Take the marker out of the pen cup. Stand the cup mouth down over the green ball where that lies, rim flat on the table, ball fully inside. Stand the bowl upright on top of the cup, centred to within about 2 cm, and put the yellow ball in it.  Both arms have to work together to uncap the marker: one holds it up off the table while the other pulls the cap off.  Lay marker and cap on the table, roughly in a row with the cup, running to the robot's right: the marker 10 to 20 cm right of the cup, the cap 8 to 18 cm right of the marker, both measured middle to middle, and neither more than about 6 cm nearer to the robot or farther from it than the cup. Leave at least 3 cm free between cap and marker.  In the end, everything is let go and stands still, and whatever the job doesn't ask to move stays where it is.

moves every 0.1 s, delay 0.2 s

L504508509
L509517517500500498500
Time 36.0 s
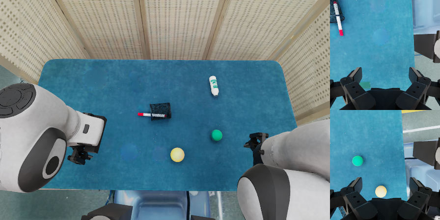C569 R565645262498600502485501401085e551562143 L442649278501600499485499401085e426561162

L513527527499499498490
L518535532498499497490
L520539534497499497493
L522539536497499496493
L522538538497499496493
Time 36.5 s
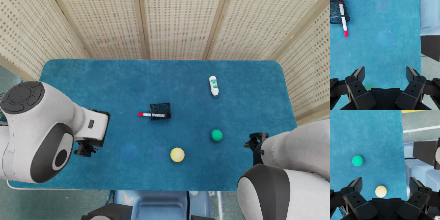C569 R565645262498600502485501401085e551562143 L444654284503600501486502401075e427559169

L522536538497499496500
L521536539497499497494
L521536540497499497494
L521536539498499496500
L521537540498499496494
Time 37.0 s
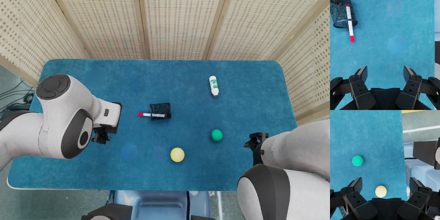C569 R565645262498600502485501401085e551562143 L451666296507600500487501401064e430555188

L521538540498500496494
L520537539498500496500
L521538540498500496493
L521539541498500496493
L520539540498500497500
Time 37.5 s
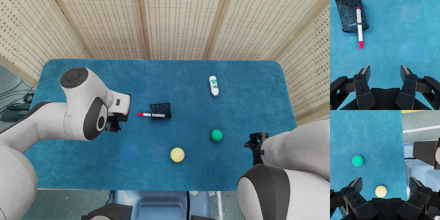C569 R565645262498600502485501401085e551562143 L457677307511599500489501401054e433555207

L520541540498501497492
L520541539499501497492
L519540537499501496495
L516532529499500497500
L512530523
